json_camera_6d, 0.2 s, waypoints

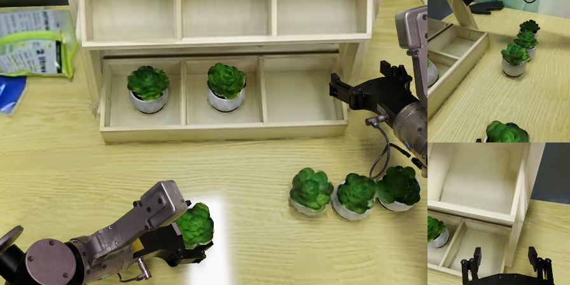R 215 -96 770, -24 -51 82, 96 -25 12, 71. L -33 127 801, 67 -11 73, 48 82 -32, 64. Camera 832, 0 -36 -93
{"right": {"position": [0.215, -0.096, 0.770], "rotation": [-0.146, -0.820, -0.553, 0.961, -0.251, 0.118], "gripper": 0.071}, "left": {"position": [-0.033, 0.127, 0.801], "rotation": [0.564, -0.563, -0.604, 0.477, 0.819, -0.318], "gripper": 0.064}}

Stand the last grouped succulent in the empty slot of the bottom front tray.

{"right": {"position": [0.221, -0.095, 0.768], "rotation": [-0.157, -0.819, -0.553, 0.959, -0.261, 0.115], "gripper": 0.071}, "left": {"position": [-0.029, 0.120, 0.794], "rotation": [0.565, -0.565, -0.602, 0.479, 0.818, -0.318], "gripper": 0.023}}
